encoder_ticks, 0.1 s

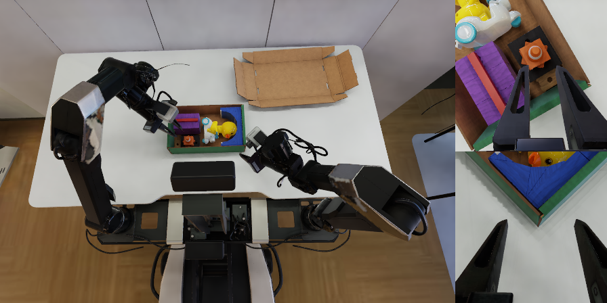R joints 47 87 -21 -24 1 0, 208 -108 67, 51 53 -67, 72 -69 0, 62. L joints -20 119 -93 71 -40 101, 258 121 102, -30 -57 -77, -88 47 -1, 26. Camera -48 -36 820, 31 0 -95, -1 -100 0
2582,3034,1814,1774,2056,2053,62,1818,3405,988,2855,1588,3194,26

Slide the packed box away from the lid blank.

2582,3034,1814,1773,2056,2053,62,1847,3333,1086,2813,1585,3176,62
